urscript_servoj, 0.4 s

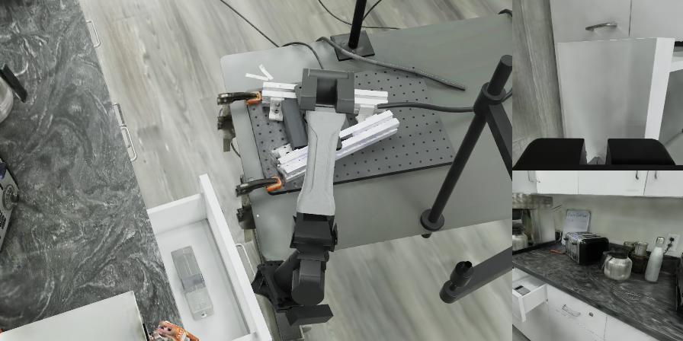R joints 73 128 81 -24 29 -32, 226 377 113, 55 13 -82, 81 12 57, 0. Camera 321 874 1334, -11 -53 -84, -98 19 0
servoj([1.2667, 2.2276, 1.4126, -0.4183, 0.5083, -0.5533])
rq_move(255)

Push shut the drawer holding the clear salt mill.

servoj([1.1722, 2.3209, 1.4043, -0.1203, 0.7039, -0.7632])
